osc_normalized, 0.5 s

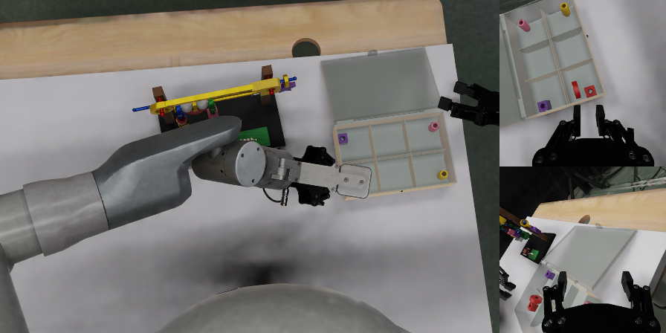R 429 -349 81, 51 79 -32, 49 -58 -65, 68. L 310 -133 93, -1 -62 -78, -96 24 -17, 19. Camera 133 11 1190, 19 -2 -98, -8 -100 0

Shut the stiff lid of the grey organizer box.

[0.000, 0.000, 0.000, 0.000, 0.000, 0.000, -0.98, -0.073, -0.198, 0.006, -0.180, 0.158, 0.237, 0.49]
